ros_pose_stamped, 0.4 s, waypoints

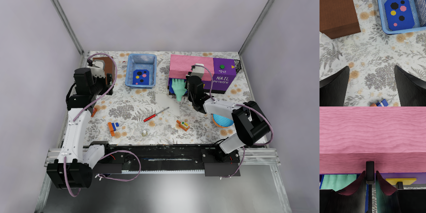R 404 -161 164, 97 -10 -21, -10 -100 0, 12. L 302 290 241, 86 -13 -50, -15 -99 0, 70. Camera -193 41 940, 47 -2 -88, -1 -100 2
right_pose: {position: {x: 0.4044, y: -0.1605, z: 0.1638}, orientation: {x: 0.777, y: -0.038, z: 0.627, w: 0.031}}
right_gripper: {position: 0.0119}
left_pose: {position: {x: 0.3021, y: 0.2896, z: 0.2411}, orientation: {x: 0.863, y: -0.067, z: 0.499, w: 0.036}}
left_gripper: {position: 0.0699}

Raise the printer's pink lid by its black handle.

right_pose: {position: {x: 0.4032, y: -0.1596, z: 0.1770}, orientation: {x: 0.779, y: -0.038, z: 0.625, w: 0.030}}
right_gripper: {position: 0.0048}
left_pose: {position: {x: 0.3021, y: 0.2896, z: 0.2412}, orientation: {x: 0.863, y: -0.066, z: 0.499, w: 0.036}}
